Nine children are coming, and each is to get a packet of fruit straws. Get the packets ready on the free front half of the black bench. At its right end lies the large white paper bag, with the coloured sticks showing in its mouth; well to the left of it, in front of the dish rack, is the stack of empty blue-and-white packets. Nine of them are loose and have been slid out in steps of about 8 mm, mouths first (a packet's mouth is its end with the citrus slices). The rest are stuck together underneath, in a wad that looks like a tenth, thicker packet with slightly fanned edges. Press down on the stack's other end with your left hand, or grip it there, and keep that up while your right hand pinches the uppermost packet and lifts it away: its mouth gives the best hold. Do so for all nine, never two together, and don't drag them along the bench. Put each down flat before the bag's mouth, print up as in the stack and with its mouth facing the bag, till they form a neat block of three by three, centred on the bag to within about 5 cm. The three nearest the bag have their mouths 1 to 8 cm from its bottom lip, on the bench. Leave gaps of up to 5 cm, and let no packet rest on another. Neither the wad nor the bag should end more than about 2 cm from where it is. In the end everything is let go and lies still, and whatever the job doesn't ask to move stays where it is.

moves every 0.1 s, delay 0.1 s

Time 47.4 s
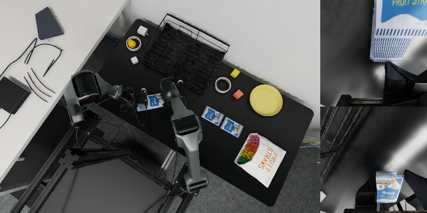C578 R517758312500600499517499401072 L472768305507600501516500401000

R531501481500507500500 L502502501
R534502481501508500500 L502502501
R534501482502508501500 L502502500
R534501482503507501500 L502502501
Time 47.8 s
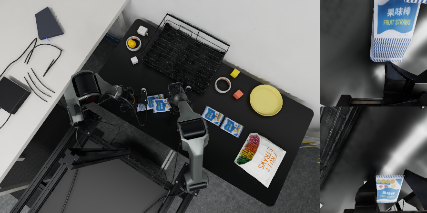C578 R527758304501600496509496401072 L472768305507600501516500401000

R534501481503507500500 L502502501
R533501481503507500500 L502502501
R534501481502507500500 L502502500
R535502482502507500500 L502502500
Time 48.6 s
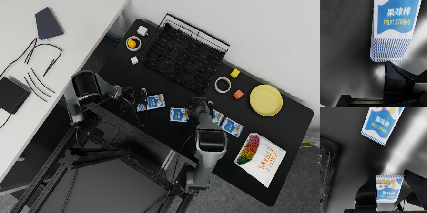C578 R552758287499600496490496401072 L472768305507600501516500401000

R535502481503507500500 L502502501
R535502480502507500500 L502502501
R535502481502507500500 L502502500
R535502480502507499500 L502502501
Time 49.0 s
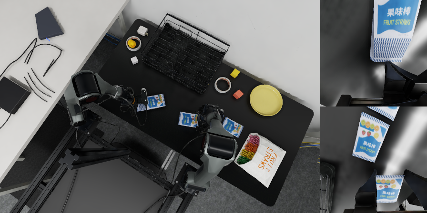C578 R564758279499600497481497402072 L472768305507600501516500401000

R535502480502507499500 L502502501
R535502480502507499500 L502502501
R536502480502506499500 L502502500
R537502480501506499500 L502502500
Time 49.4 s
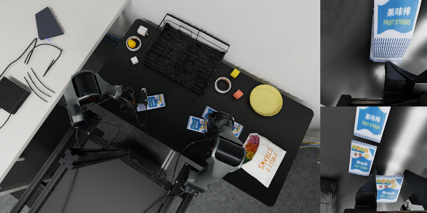C578 R575758271498600497472497404072 L472768305507600501516500401000

R537502480501506499500 L502502501
R537501479501507499500 L502502501
R537502478501507499500 L502502501
R537503478501506499500 L502502501
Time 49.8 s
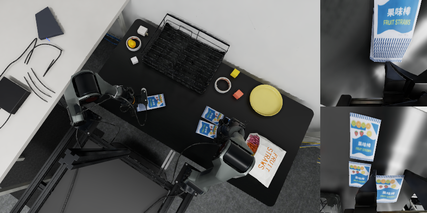C578 R585758264498600497464497407072 L472768305507600501516500401000

R537503479501506499500 L502502501
R538503480501506499500 L502502501
R539505481501506499500 L502502501
R537506483501506499500 L502502500
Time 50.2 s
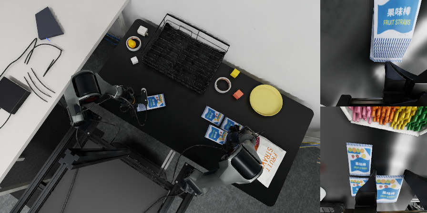C578 R597758256498600499457498410072 L472768305507600501516500401000

R527506488500504500500 L502502500
R520510491500503500500 L502502501
R516513493 L502502501
R514515494500502500500 L502502501
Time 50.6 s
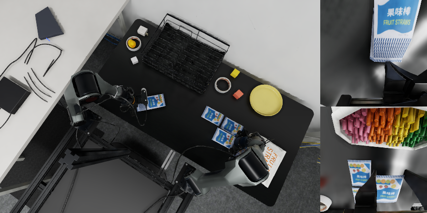C578 R605761251497600499451497413072 L472768305507600501516500401000

R514513496 L502502501
R513511498 L502502501
R512511501 L502502501
R510511503 L502502500
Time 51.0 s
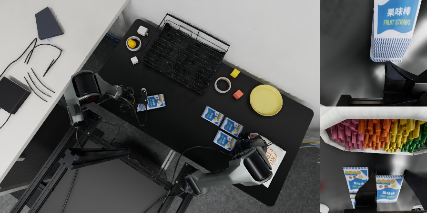C578 R607764248496600498450496413072 L472768305507600501516500401000

R508512503 L502502500
R508512503 L502502501
R507511503 L502502501
R507508503501501498507 L502502501
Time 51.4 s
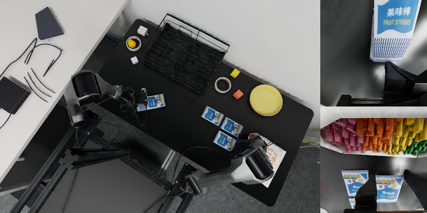C578 R608767248496600498450496413072 L472768305507600501516500401000

R507505504 L502502501
R506504503 L502502501
R506504503 L502502500
R506504503 L502502500
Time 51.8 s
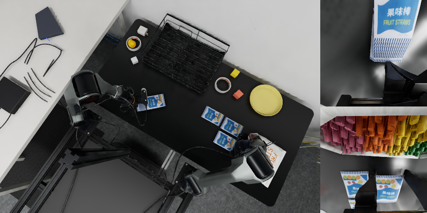C578 R608767248496600498450497413072 L472768305507600501516500401000

R505503503500500499514 L502502501
R503501502500500499513 L502502501
R502500501500500499507 L502502501
L502502501
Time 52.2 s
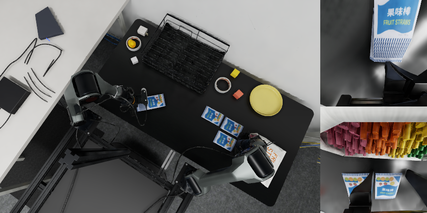C578 R609768249498600499450497413084 L472768305507600501516500401000

L502502501
L502502501
L502502501
L502502500
L502502500
L502502501
L502502501
L502502501
L502502501
L502502501
R496489502 L502502501
R494478504500499501500 L502502500
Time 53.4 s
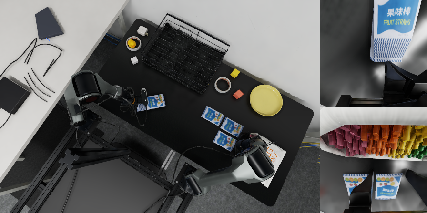C578 R610768249498600499450498413084 L472768305507600501516500401000

R485473510500496500500 L502502500
R474474515500494501500 L502502501
R466483519500494502500 L502502501
R462490520499494502500 L502502501
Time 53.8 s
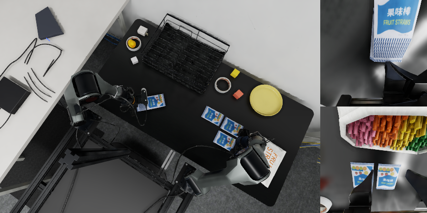C578 R606760254500600500455500411084 L472768305507600501516500401000

R461494520499494502500 L502502501
R461496520499494502500 L502502501
R462497520499495502500 L502502500
R462497521499495501500 L502502500
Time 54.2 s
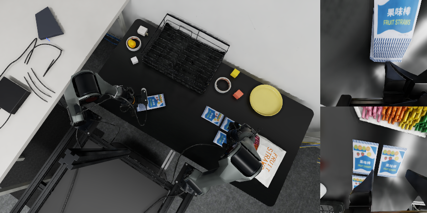C578 R593759262500600499465499407084 L472768305507600501516500401000

R462498521499495501500 L502502501
R462498520500495501500 L502502501
R463498519499494501500 L502502501
R463497520499494501500 L502502501
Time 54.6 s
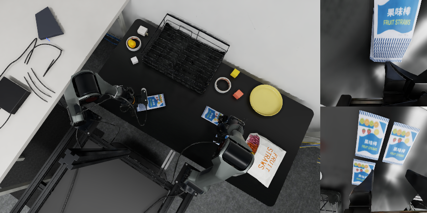C578 R583758270500600499471499404084 L472768305507600501516500401000

R464497521500494501500 L502502501
R465497521500495501500 L502502501
R465497523500495501500 L502502500
R465497523499495501500 L502502500
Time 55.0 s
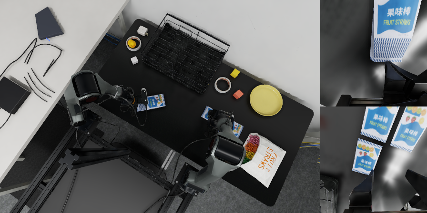C578 R571758277500600500480500402084 L472768305507600501516500401000

R464499522498495501500 L502502501
R464500521498495501500 L502502501
R465500520498494501500 L502502501
R465500520498494501500 L502502501
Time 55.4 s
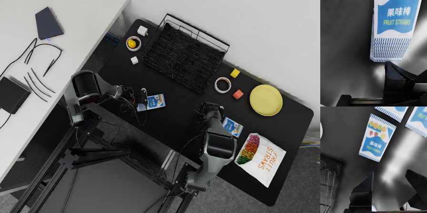C578 R559757287501600500489500401084 L472768305507600501516500401000

R465500520498494501500 L502502501
R465500520498495501500 L502502501
R465499520498495501500 L502502500
R465499520497495501500 L502502500
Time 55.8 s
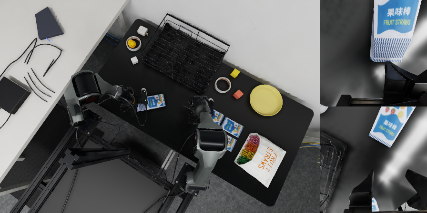C578 R547757295501600500497500400084 L472768305507600501516500401000

R465499520497494501500 L502502501
R465500520497494501500 L502502501
R465500519498494501500 L502502501
R465500519498494501500 L502502501
